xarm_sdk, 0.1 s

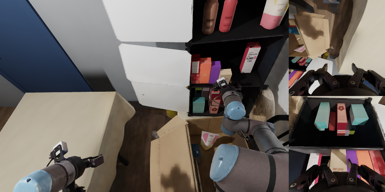R 841 -363 385, 92 -14 -38, 15 99 0, 67. L 377 316 590, 51 1 -86, -3 100 -1, 88. Camera 160 -42 1254, 59 15 -79, -1 -98 -20
right.set_servo_cartesian([841.3, -363.5, 384.6, -179.3, 67.9, 172.2])
right.set_gripper_position(653)
left.set_servo_cartesian([377.3, 316.3, 589.6, -179.3, 30.6, -177.7])
left.set_gripper_position(850)

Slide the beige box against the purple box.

right.set_servo_cartesian([825.4, -362.8, 381.9, -179.3, 68.1, 172.0])
right.set_gripper_position(260)
